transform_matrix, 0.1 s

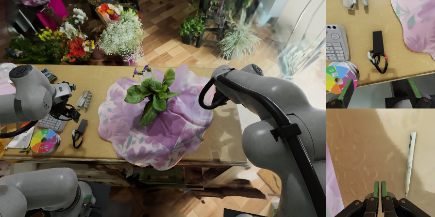R 564 -169 66, -5 41 -91, 14 -90 -41, 3. L 313 489 172, -1 0 -100, -5 -100 0, 86. Camera 11 -18 976, 47 9 -88, 18 -98 0
right matrix: 0.989 0.142 -0.051 0.564 0.150 -0.901 0.407 -0.169 0.012 -0.410 -0.912 0.066; gripper: 0.003
left matrix: 0.999 -0.054 -0.007 0.313 -0.054 -0.999 -0.002 0.489 -0.007 0.002 -1.000 0.172; gripper: 0.086

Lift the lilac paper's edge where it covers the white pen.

right matrix: 0.988 0.152 -0.014 0.575 0.153 -0.981 0.117 -0.189 0.004 -0.118 -0.993 0.044; gripper: 0.030
left matrix: 0.999 -0.054 -0.008 0.313 -0.054 -0.999 -0.002 0.489 -0.008 0.003 -1.000 0.172; gripper: 0.085
